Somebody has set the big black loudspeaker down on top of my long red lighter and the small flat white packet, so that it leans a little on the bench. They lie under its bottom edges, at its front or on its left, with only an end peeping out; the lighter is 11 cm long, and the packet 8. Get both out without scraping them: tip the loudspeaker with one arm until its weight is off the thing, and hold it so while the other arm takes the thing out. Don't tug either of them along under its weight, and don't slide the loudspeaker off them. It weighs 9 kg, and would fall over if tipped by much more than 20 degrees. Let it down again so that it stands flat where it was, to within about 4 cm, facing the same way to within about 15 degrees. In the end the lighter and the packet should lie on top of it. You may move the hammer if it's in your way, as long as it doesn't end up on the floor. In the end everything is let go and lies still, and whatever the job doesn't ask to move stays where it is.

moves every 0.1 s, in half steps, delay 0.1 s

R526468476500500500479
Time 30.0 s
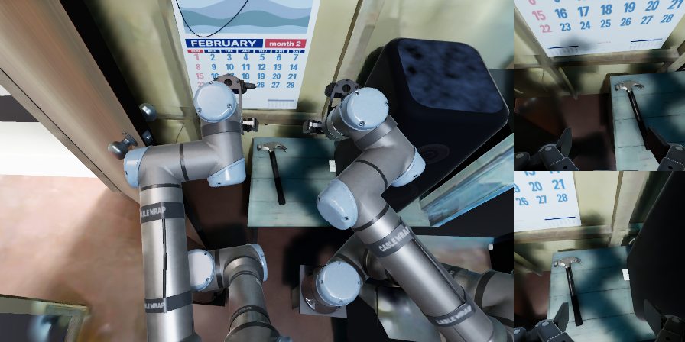C561 R554665373504588548600500490088 L487667378504588548600500492088

R553436451499498498479
R577404429497498499460
R594384411497498499460
R577406429497498499460
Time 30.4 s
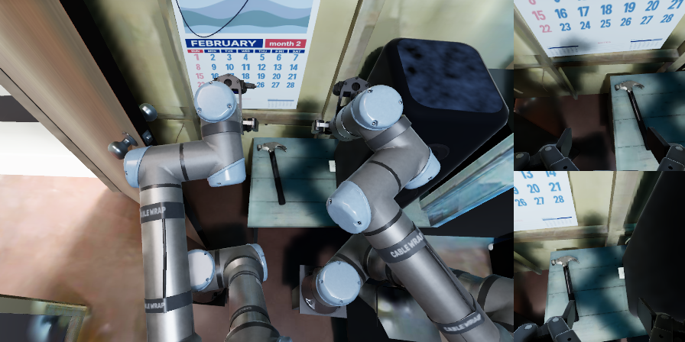C561 R559659368505588547600500490071 L487667378504588548600500492088

R581402424498498501460
R586398421498498501471
R595386413498498501460
R604376408498496501466
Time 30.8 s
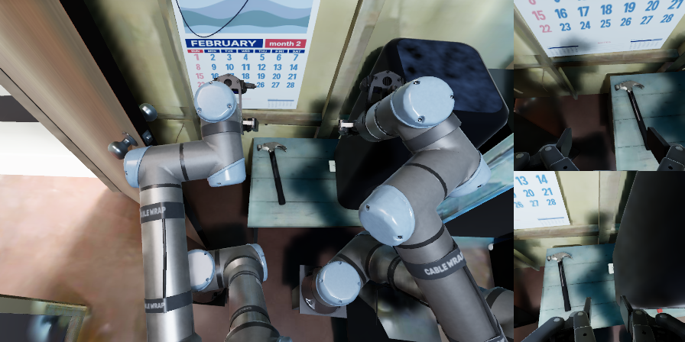C561 R570647359504589546600500491033 L487667378504588548600500492088

R583404427498498501472
R586402428497496499475
R591398430496494500487
R586404437496494500495
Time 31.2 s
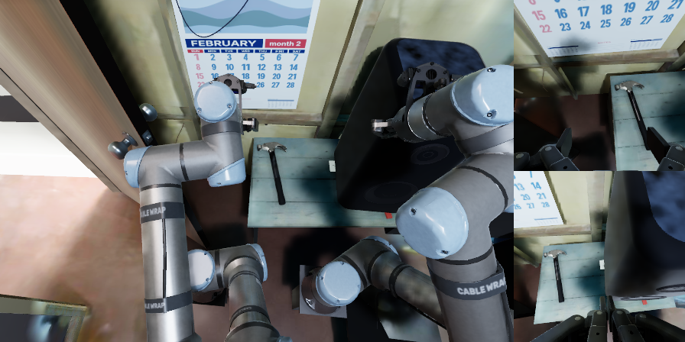C561 R581634350503589546600500492003 L487667378504588548600500492088

R580410443496494500500
R558436460
R536458475
R520476486
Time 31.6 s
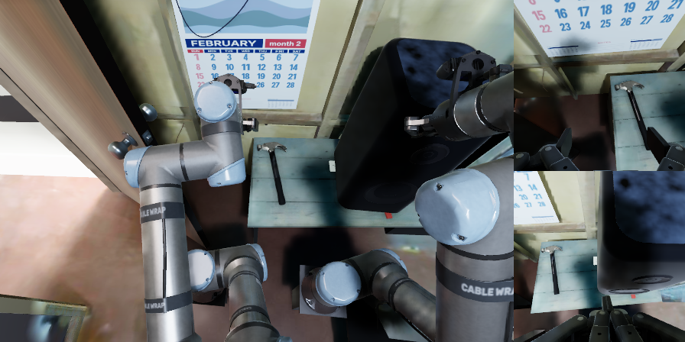C561 R591624343502590544600500495000 L487667378504588548600500492088

R509488492
R505494497
hold
hold
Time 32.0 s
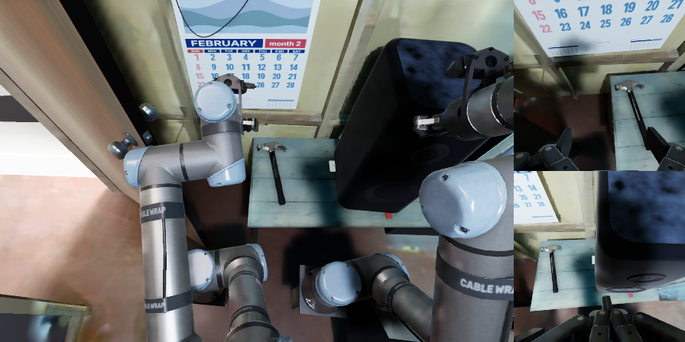C561 R592621341502590544600500495000 L487667378504588548600500492088

hold
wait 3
L506506506500502500500
L524522521500510500500
L553550544500522500500
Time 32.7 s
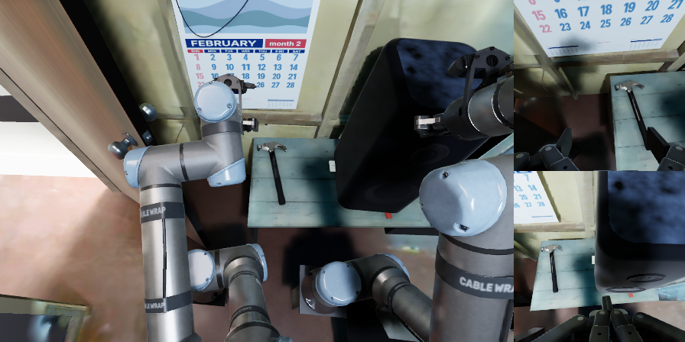C561 R592621341502590544600500495000 L487667378504588548600500491088

L591584566500538500500
L634620578498552501500
L675656577498566501500
L650630557498554501500
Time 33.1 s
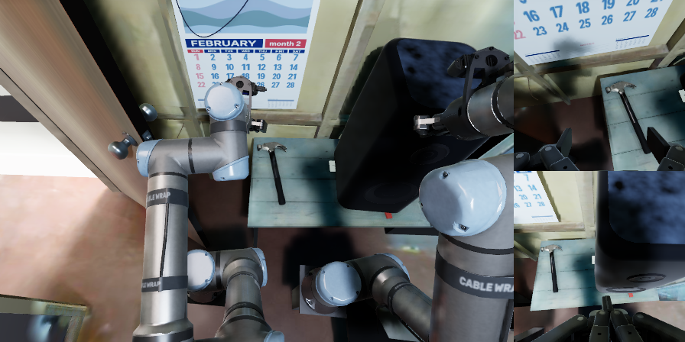C561 R592621341502590544600500495000 L496676385511588547598500478088

L677652539500560500500
L701674514500566500500
L665642502500554500500
L690666477500560500500
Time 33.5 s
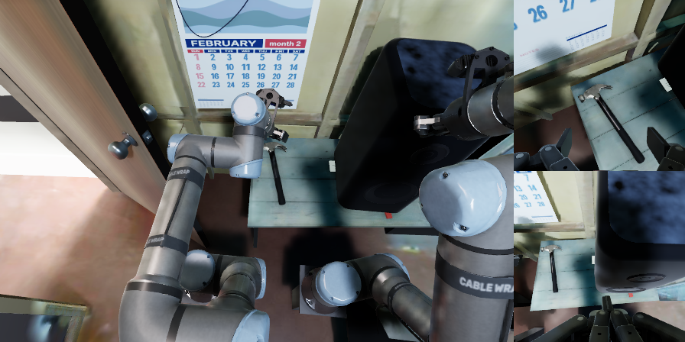C561 R592621341502590544600500495000 L517694391522588542589500454088

L700680448500564500500
L660644450500552500500
L668656423500556500500
L661656403500556500500
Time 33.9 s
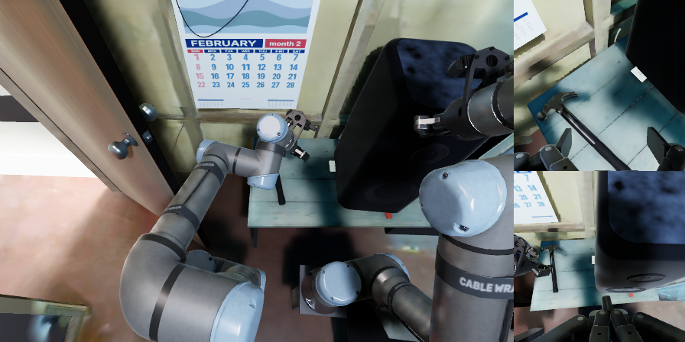C561 R592621341502590544600500495000 L539714388531588535575500434088

L655654388500556500500
L635640386500552500500
L602608405500540500500
L567572432500528500500
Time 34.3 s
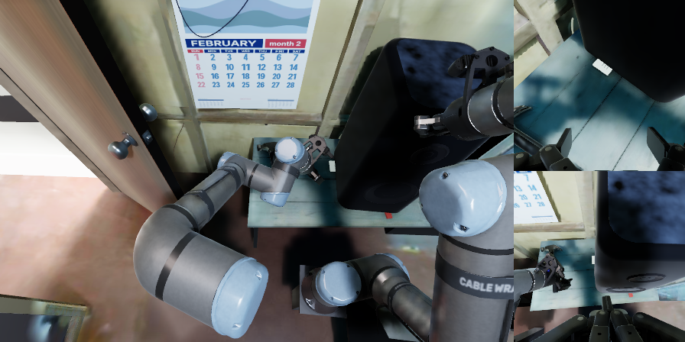C561 R592621341502590544600500495000 L558732376538588528558500419088

L538542458500516500500
L519522477500508500500
L510512490
L504506495
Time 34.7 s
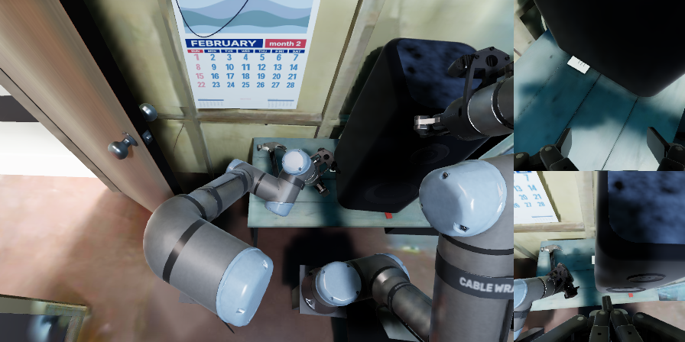C561 R592621341502590544600500495000 L564738369541588524551500414088

L503504498
hold
hold
hold
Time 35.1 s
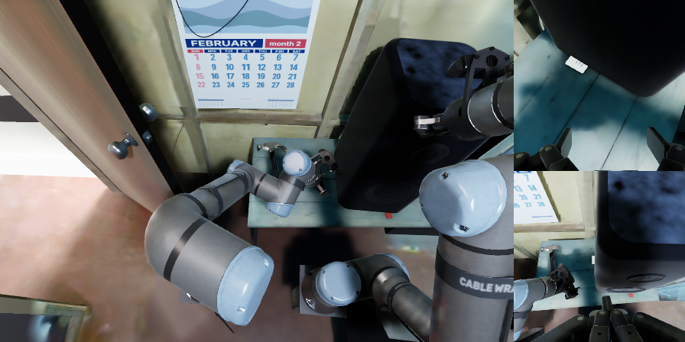C561 R592621341502590544600500495000 L564739369541588524550500414088

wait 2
R508508502 L501502506502502499490
R518514503 L505508513501506497490
R527522507 L510512517501508497490
R533528509502500499500 L511516524501510497490
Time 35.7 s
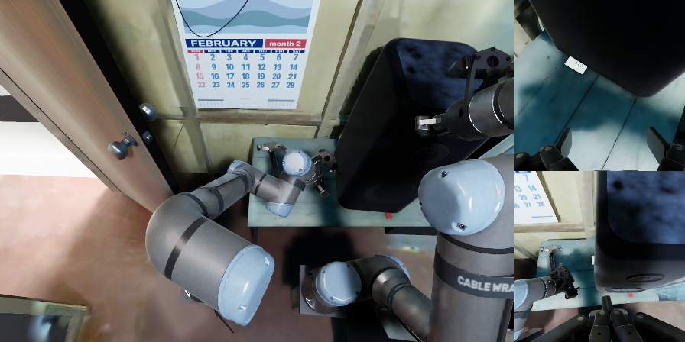C561 R593622341502590544600500495000 L565740369541588524550500413084

R537530509 L515516526501512497500
R537530509 L516516528502512496500
R540530509 L516516528502512496500
R540532509503500501500 L516518528502512496500
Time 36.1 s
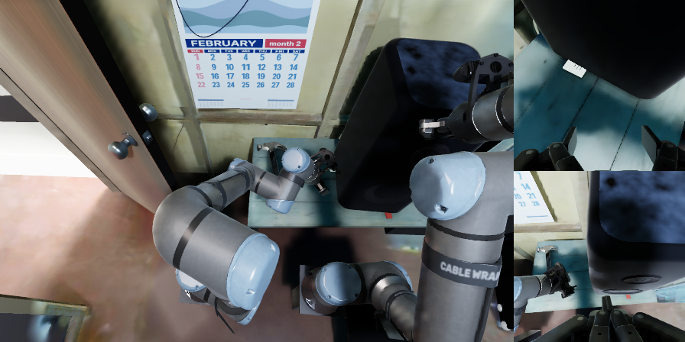C561 R597625342502590544600500495000 L566742372543587522546500411078

R532524507 L511514524501510497500
R532526507 L511514524501510497500
R532526507 L511514524501510497500
R534528508 L512514525501510497500
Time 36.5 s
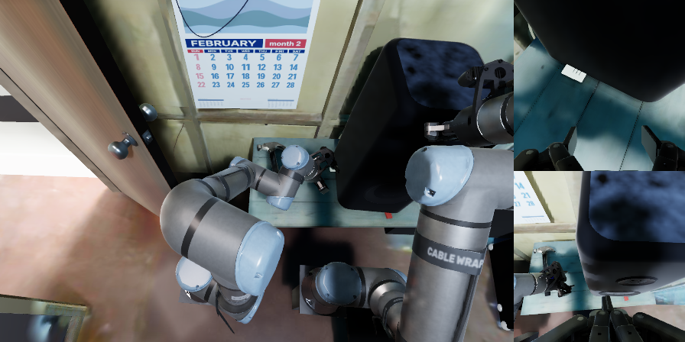C561 R602628343502589545600500495000 L568744375546587520541499409078

R537530509502500499500 L515516526502510496500
R539530508 L515516526502512496500
R539530508 L515518526502512496500
R539530508 L513518527501512497500
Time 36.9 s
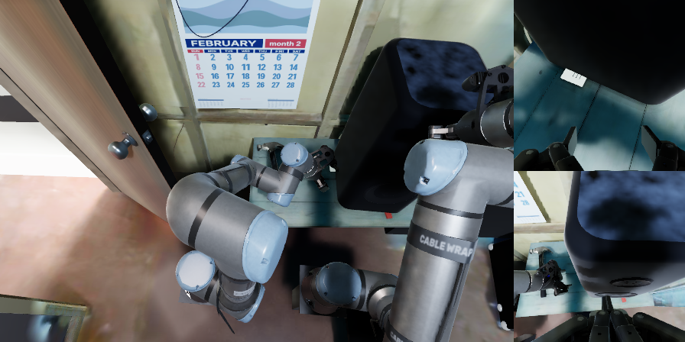C561 R606631344502589546600500495000 L569746377548586519537499407078

R539532508503498501500 L514518529501512497500
R532526507 L511514524502508499500
R532526507 L511514524502508499500
R533526509 L513514523501508497500
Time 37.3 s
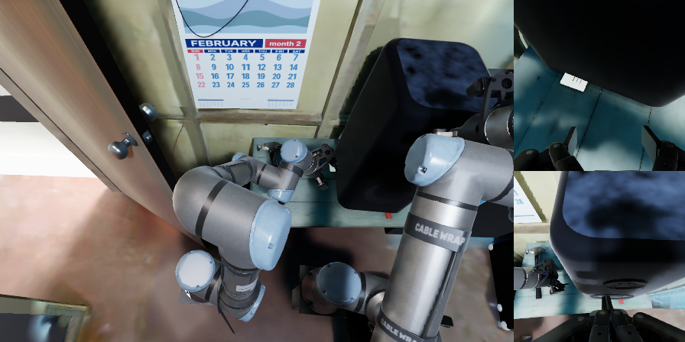C561 R610635345502588547600500496000 L571748380549585517533499406078

R534526511502500499500 L514514524501508497500
R536528511503500498500 L515516526501510497500
R537530513 L513516527501510497500
R539530512504500500500 L513518527502510496500
